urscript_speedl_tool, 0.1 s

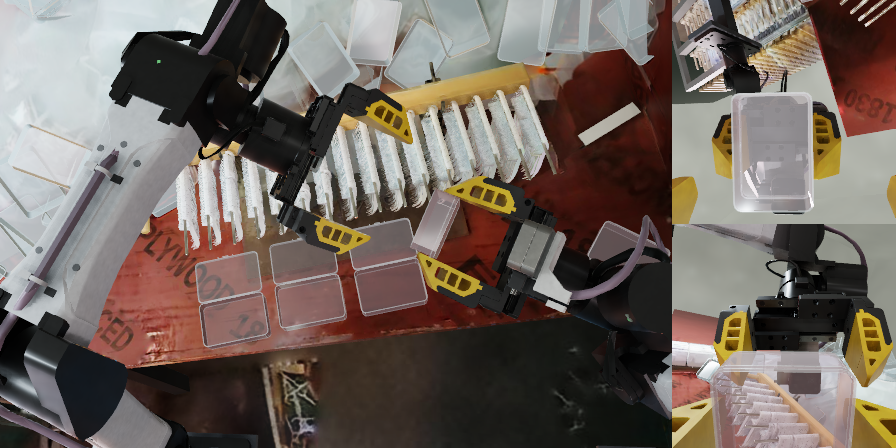R 24 644 218, -90 -27 35, 42 -27 87, 58. L -34 641 261, 84 45 -30, 44 -27 85, 94. Camera 933, -11 94 33, 99 12 0

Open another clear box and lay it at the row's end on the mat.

speedl(in_tool([-0.003, 0.002, 0.001, 0.00, 0.00, 0.00]), a=5) # right
rq_move(132) # right
speedl(in_tool([0.000, 0.000, 0.000, 0.00, 0.00, 0.00]), a=5) # left
rq_move(0) # left
